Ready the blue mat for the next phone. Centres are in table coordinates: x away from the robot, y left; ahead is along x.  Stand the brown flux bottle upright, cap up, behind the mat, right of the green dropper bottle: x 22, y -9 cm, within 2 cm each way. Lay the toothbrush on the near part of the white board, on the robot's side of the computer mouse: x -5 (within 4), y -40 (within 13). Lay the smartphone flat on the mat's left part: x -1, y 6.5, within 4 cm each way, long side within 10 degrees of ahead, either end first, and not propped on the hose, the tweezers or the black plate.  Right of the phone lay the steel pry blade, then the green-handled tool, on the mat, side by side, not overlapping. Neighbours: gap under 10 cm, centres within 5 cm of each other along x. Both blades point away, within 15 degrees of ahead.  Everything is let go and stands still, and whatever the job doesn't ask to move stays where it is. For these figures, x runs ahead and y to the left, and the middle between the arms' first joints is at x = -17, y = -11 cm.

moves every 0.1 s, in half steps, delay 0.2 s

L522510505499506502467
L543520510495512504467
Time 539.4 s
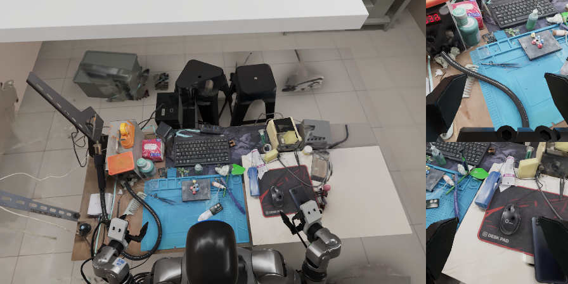C564 R565710288462559572590505543082e569707227 L429713277526557578596497470082e435712217

L575536517493522508479
L596546521491528509495
L612552525490534510500e468434464
L631552524488540505500
L637546530495540502500
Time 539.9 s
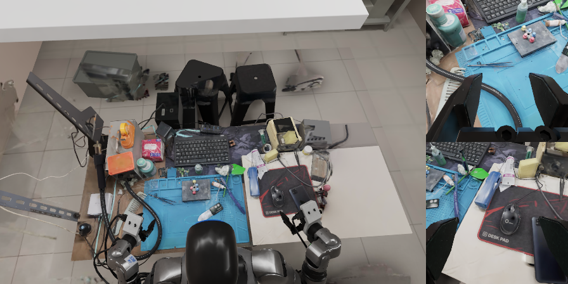C564 R565710288462559572590505543082e569707227 L440720280530563572592501460049e435712217

L631548527493536501500
L628554521490534501500
L625560514486532504500
L617574503479532509500
L613580498475534512500e545554630
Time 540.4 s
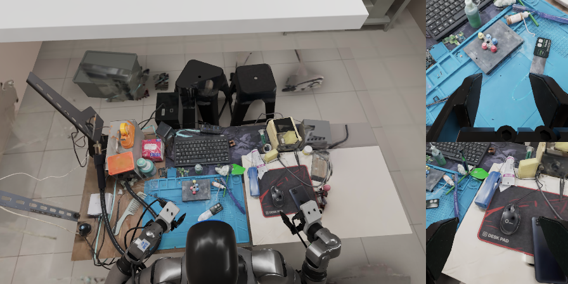C564 R565710288462559572590505543082e569707227 L468730289545567559576505436049e426703229

L609580497476534514500e563548617
L603576500477534517500
L577574501485526515500
L547576506491518513500
L520560504498508508500
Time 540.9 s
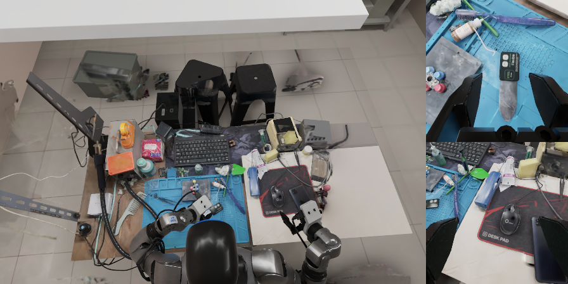C564 R565710288462559572590505543082e569707227 L495745292553577535556499417049e436714256

L511540509
L505524507
L505516507
L505504507
L505498507
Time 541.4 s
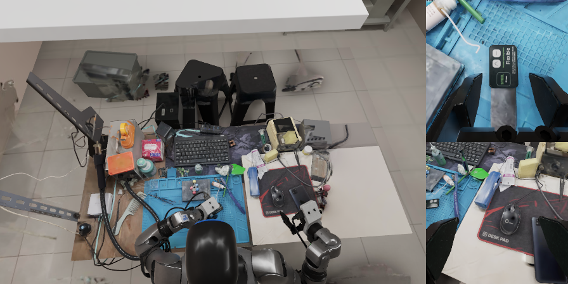C564 R565710288462559572590505543082e569707227 L497756292551581531554499416049e439716258

L505492507
L505492507
L505490507
L505490507
L505490507
L505490507
L505490507
L505490507
L504492505
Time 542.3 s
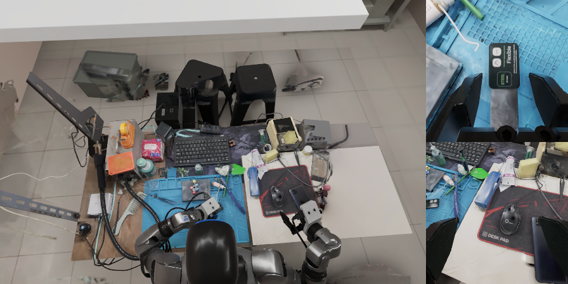C564 R565710288462559572590505543082e569707227 L497757292551580531554499416049e439716258

L503494504
L501498503
L501498503
hold
hold
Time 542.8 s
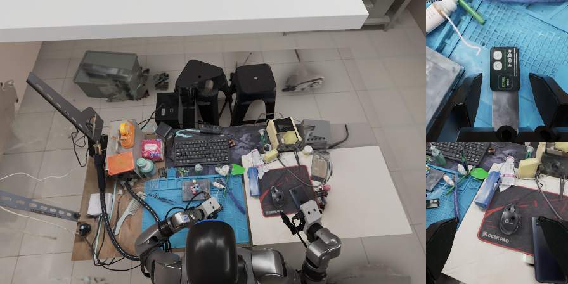C564 R565710288462559572590505543082e569707227 L498756292551580532553500415049e440716258

hold
L501500503
L504502505
L505504503
L505508503500498500500
L505508503
L503508502
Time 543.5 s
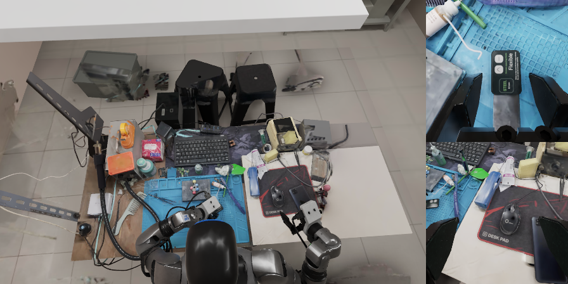C564 R565710288462559572590505543082e569707227 L499756293552579532553500415049e440716258

L503510499
L503510499
L503510499
L501510498
L502512497
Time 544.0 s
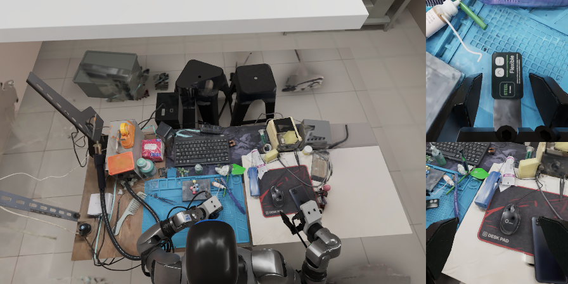C564 R565710288462559572590505543082e569707227 L499757294551579533554500416049e441717259

L501512498
L499512497
L500512496
L500512496
L500512496
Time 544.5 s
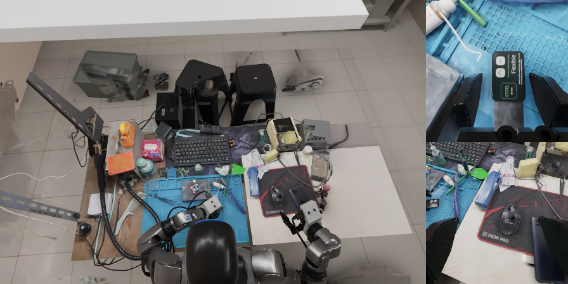C564 R565710288462559572590505543082e569707227 L500759294551579533554500416049e441717258

L498516495
L500500500500500500500
L500500500
hold
hold
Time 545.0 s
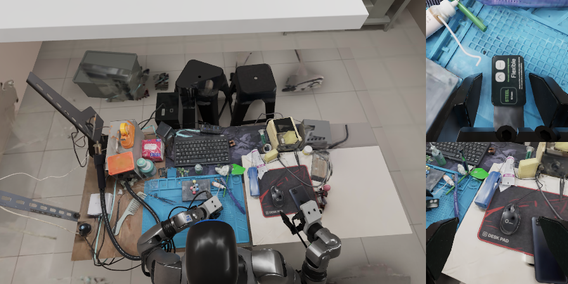C564 R565710288462559572590505543082e569707227 L500759295553578534554501416049e441717258

hold
L498502499500500500460
L498502499500500500460
L500502500500500500466
L501502498500500500467
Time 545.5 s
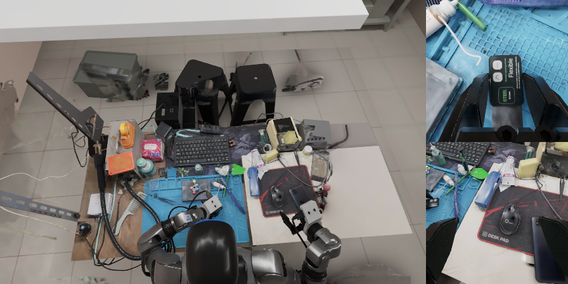C564 R565710288462559572590505543082e569707227 L500759295553578534554501416034e441717258

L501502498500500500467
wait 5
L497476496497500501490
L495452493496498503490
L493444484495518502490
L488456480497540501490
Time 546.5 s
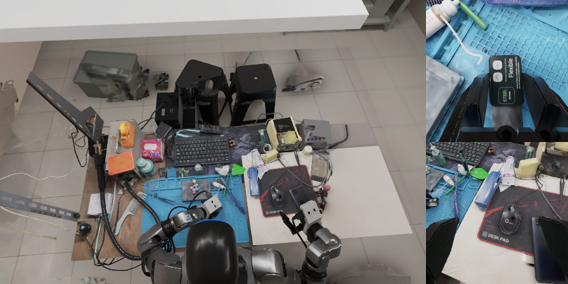C564 R565710288462559572590505543082e569707227 L500758295552579534554501416034e441716259

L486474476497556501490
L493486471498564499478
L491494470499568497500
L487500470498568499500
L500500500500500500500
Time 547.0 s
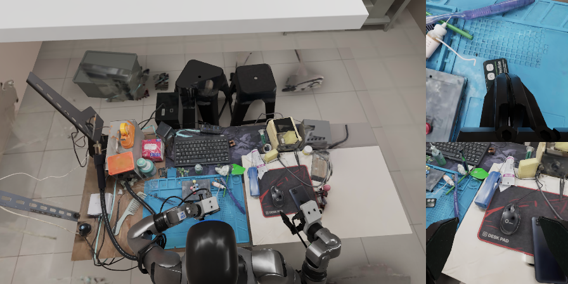C564 R565710288462559572590505543082e569707227 L497750290559579513523499403000e435707264

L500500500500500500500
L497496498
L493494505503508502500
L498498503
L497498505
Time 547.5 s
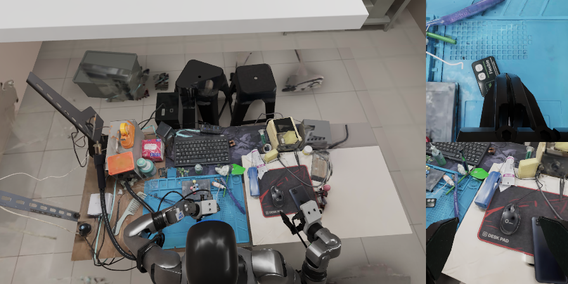C564 R565710288462559572590505543082e569707227 L497750288561579503507498400000e433703265

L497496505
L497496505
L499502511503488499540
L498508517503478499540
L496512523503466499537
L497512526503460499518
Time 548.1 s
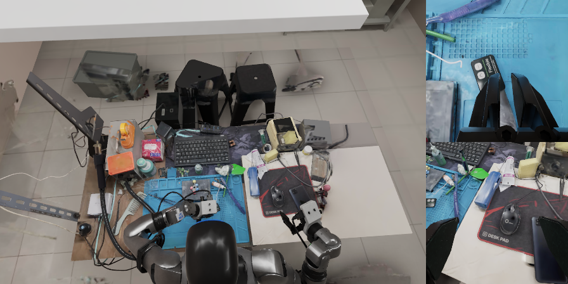C564 R565710288462559572590505543082e569707227 L496752288560580507513499401031e434705264

L494512527503458499506
L495510525503462499500
L496506523502470501500
L497504519502478501500
L493502512502488501500
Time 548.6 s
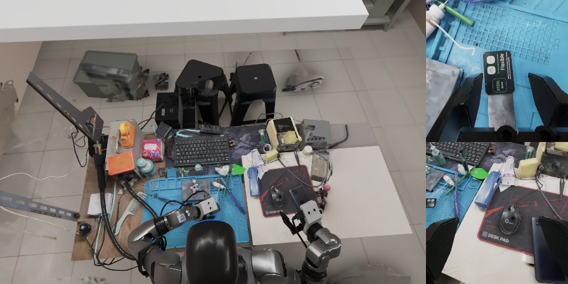C564 R565710288462559572590505543082e569707227 L496755291557579522537499407048e435710260

L493498508500494500500
L496496507
L497496505
L497498505
L497498505
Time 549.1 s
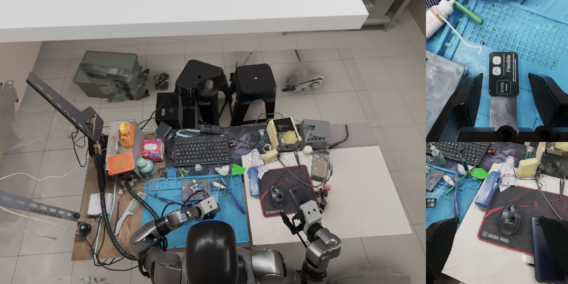C564 R565710288462559572590505543082e569707227 L496756293555579526543500410048e436712260

L497496505
L497496505
L497496505
L497496505
L497496505
L497496505
L498498503
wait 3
L499502502
L502504501
L502506501500502500500
L503508499
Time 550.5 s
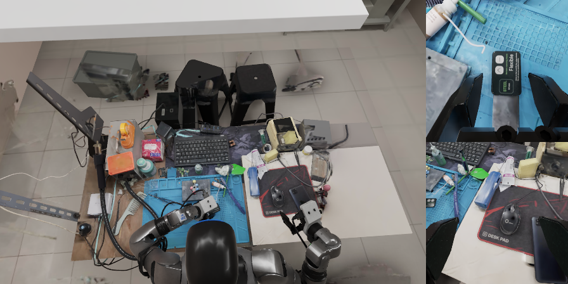C564 R565710288462559572590505543082e569707227 L496756294555579527544500410048e436712260

L503508499
L503508499
L505508498
L504508497
L504508497
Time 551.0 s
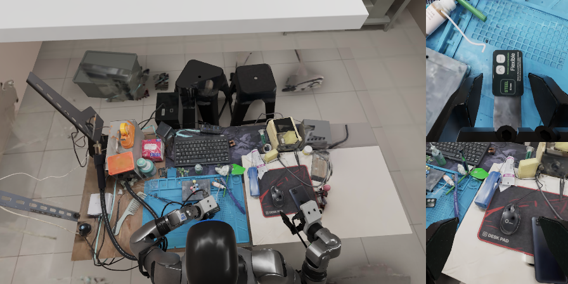C564 R565710288462559572590505543082e569707227 L496757294555579526544500410048e436712260

L502510497
L502510497
L502510497
L502510497
L502510497
